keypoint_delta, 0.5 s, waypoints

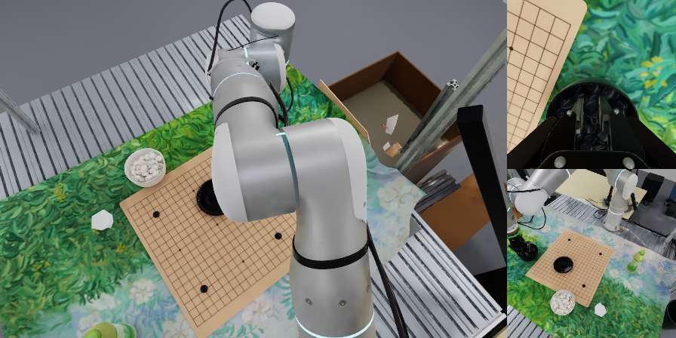R 20 922 597, -3 100 -7, 44 8 89, 19. Camera 996, 0 89 45, 100 0 0

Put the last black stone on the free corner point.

R442500448500502523492498485
